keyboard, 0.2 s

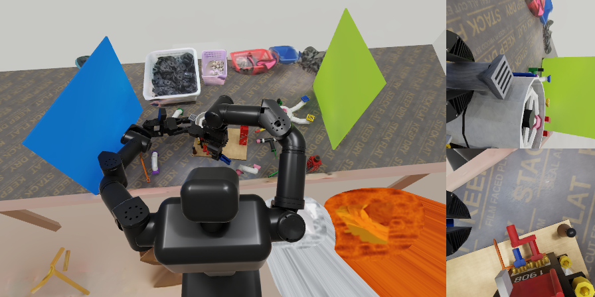R -41 1074 560, 0 100 -1, 42 1 91, 10. L -170 1091 764, 92 26 29, 30 -1 -95, 34. Camera 1178, -1 87 49, 100 1 0

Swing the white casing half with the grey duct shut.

R> x10 L> d3 w1 e1 x34
